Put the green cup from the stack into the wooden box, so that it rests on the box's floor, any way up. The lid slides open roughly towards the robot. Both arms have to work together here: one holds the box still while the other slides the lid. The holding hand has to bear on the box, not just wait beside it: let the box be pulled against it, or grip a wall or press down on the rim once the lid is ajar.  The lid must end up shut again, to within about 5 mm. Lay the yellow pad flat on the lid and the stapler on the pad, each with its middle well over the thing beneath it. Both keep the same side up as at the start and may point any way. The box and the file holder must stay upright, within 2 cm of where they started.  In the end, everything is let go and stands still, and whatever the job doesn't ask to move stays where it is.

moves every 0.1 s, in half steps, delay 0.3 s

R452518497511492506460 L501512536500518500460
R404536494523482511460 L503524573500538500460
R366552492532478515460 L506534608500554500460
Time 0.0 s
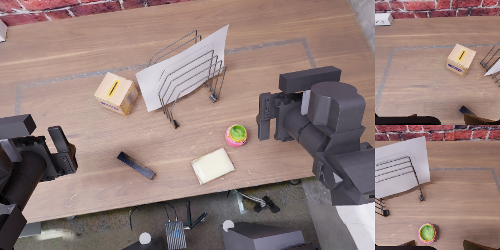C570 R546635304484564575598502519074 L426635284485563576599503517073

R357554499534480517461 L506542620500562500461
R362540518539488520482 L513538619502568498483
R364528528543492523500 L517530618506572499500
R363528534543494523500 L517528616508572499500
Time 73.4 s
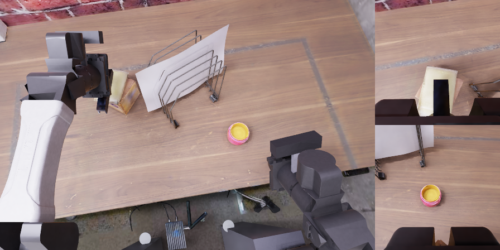C570 R549660282482567572597500524000 L441653332498578562600502501020

L503486507
L501486506
L501486506
L501486508
L501486506
L501486506
L501486506
L501486506
L498500528
L495516550
L492536566
L495552564
L496548542
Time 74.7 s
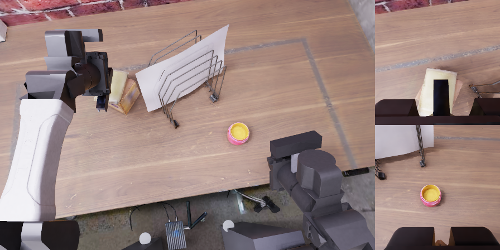C570 R549660282482567572597500524000 L441653335498577564600502500020

L496534524
L497516508
L497506510
L497504510
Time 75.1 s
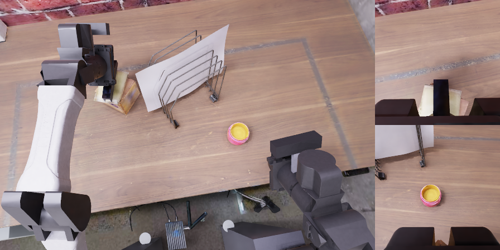C570 R549660282482567572597500524000 L441663343499578562600502500020

L497504510
L497506508502500500526
L497506506502500500526
L497506506502500500521
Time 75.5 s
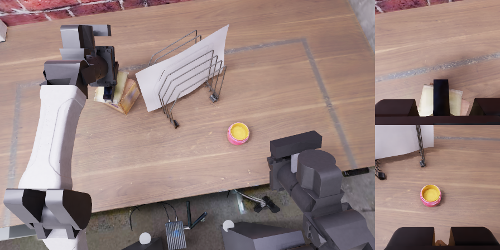C570 R549660282482567572597500524000 L441662344499578563600502499020

L497508506
L497508504
L496508501
L496510501
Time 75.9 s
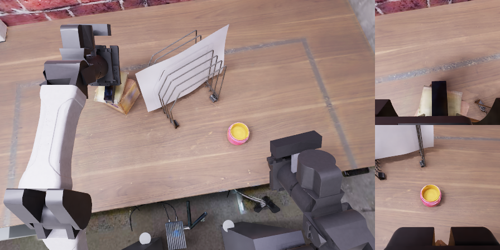C570 R549660282482567572597500524000 L441662344499577563600502499047

L498510502
L496510501
L496510501
L496510501
L497494495
L496480489
L496458475
L496436461
L497412441
L495386422
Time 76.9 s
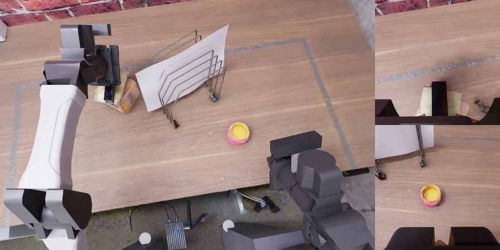C570 R549660282482567572597500524000 L441662344499578563600502499046

L496380390508498499500
L498388366506498499500
L496416374
L496434402
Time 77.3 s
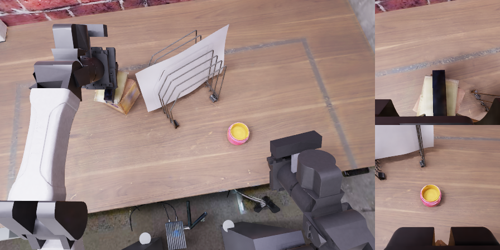C570 R549660282482567572597500524000 L441652334499579562600502499046

L497462437
L496484457
L496494475
L497496481
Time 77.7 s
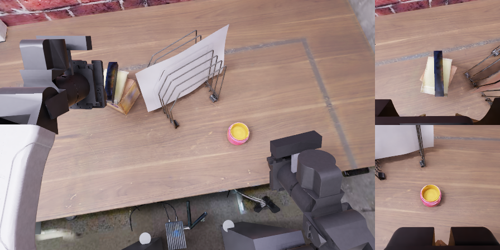C570 R549660282482567572597500524000 L441640318499577564600502499046

L496490485
L496490485
L496490485
L496490485
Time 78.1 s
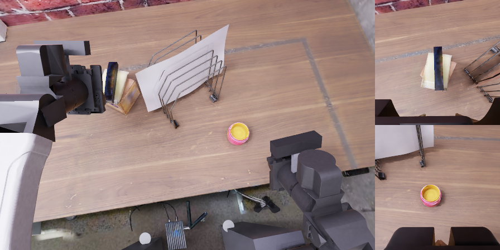C570 R549660282482567572597500524000 L441641316499578563600502499046

L496488485
L496488485
L496488485
L496488485
L496486487
L496486487
L498486490
L498488490
L498490490
L498490490
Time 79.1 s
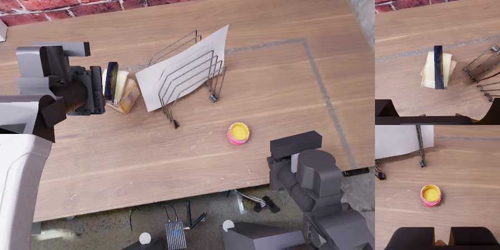C570 R549660282482567572597500524000 L441640315499578563600502499046

L498490490
L498490490
L498490490
L497490492
L497494493
L499496494
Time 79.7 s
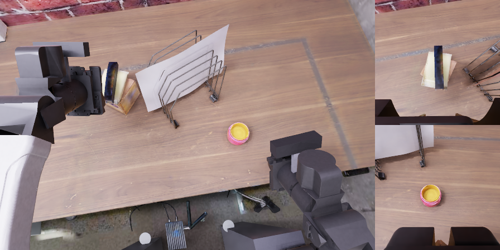C570 R549660282482567572597500524000 L441640315499577563600502499046

L499498494
L499498494
L499498494
L499496494
L499496494
L499496496
L499496496
L499496496
L499498496
L499496496
L499496496
L499496496
L499496496
L499496496
L499496496
L499496496
hold
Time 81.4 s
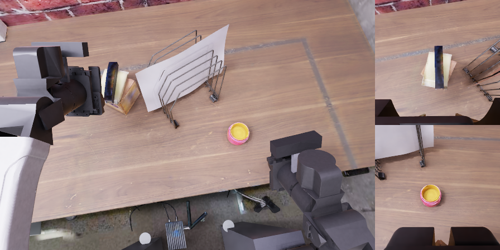C570 R549660282482567572597500524000 L441640314499577563600502499046

hold
hold
hold
hold
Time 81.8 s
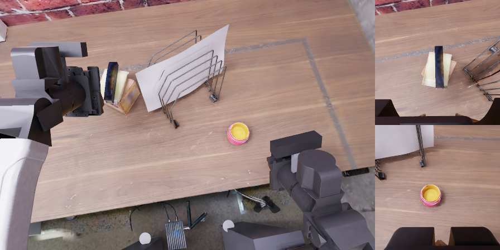C570 R549660282482567572597500524000 L441639314499577564600502499046

done
